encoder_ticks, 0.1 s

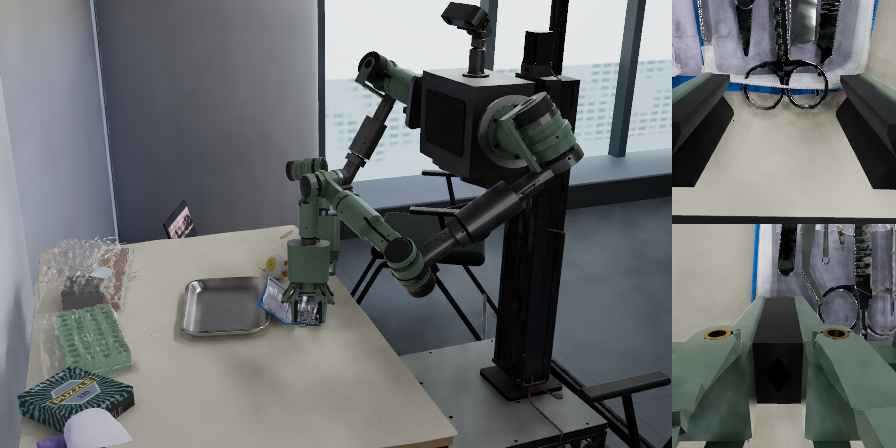R joints 124 -94 -107 -98 33 96 -23, 361 -15 21, 17 49 -86, 94 -34 0, 0. L joints 31 90 -34 -81 -52 102 34, 441 118 21, 2 0 -100, -93 36 -2, 52. Camera 943 1675 858, -32 -88 -34, -94 35 0
3456,981,832,936,2425,3138,1787,0,2405,3074,1658,1126,1458,3211,2431,52

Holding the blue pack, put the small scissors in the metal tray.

3456,981,832,936,2425,3138,1787,0,2407,3075,1661,1129,1461,3207,2432,54
